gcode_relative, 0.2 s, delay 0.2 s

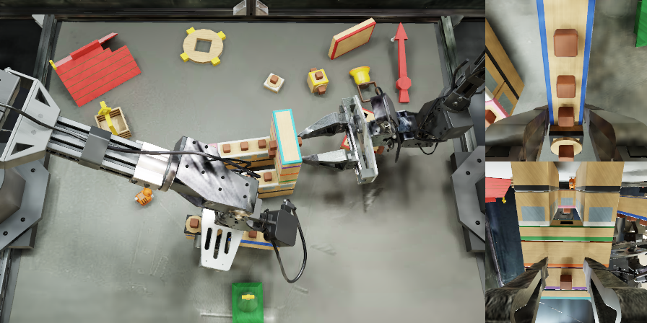R 66 -91 101, -14 99 0, -99 -14 -1, 35. L -69 75 61, 3 25 -97, -99 13 0, 31. Camera -267 12 839, 38 0 -92, 1 -100 0

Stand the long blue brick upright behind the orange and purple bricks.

T1 G91 G1 X-0.1 Y0.0 Z-0.3 A0.0 B0.0 C0.0 S33.8
T2 G91 G1 X-4.0 Y-11.1 Z0.1 A-5.8 B1.5 C-1.1 S0.0
